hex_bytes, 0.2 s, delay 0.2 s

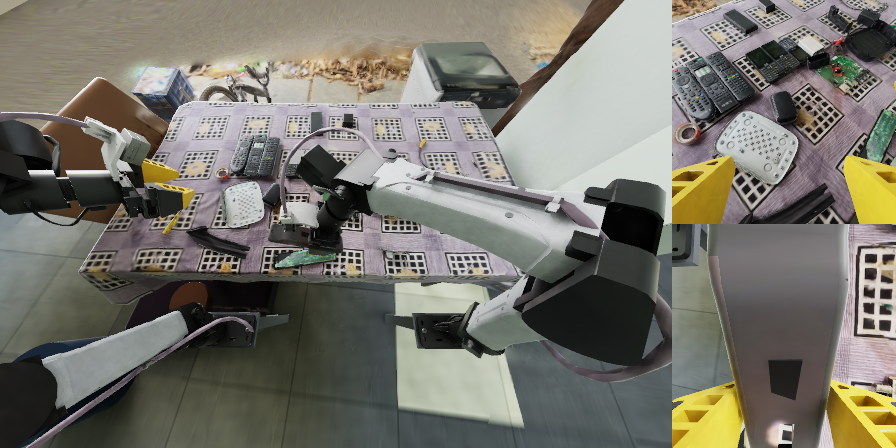R -57 439 162, -45 88 -14, -4 14 99, 49. L -328 318 239, 57 61 54, 73 -8 -68, 73. Camera 555, -1 91 42, 100 1 0

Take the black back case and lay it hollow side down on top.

83A7C28CE7C76407958BE7F57DE7ED8447F17F035F
